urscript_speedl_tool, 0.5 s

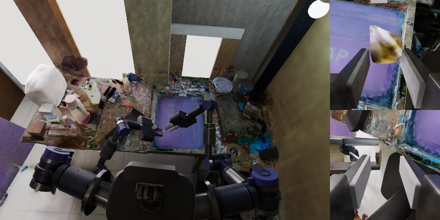R 48 1125 568, -66 74 -11, 73 67 12, 30. L -7 1156 553, 72 69 11, 16 0 -99, 31. Camera 1371, 2 85 53, 100 -2 0

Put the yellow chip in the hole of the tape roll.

speedl(in_tool([-0.006, -0.009, 0.047, 0.00, 0.01, -0.01]), a=5) # right
rq_move(171) # right
speedl(in_tool([0.000, 0.000, 0.000, 0.00, 0.00, 0.00]), a=5) # left
rq_move(213) # left
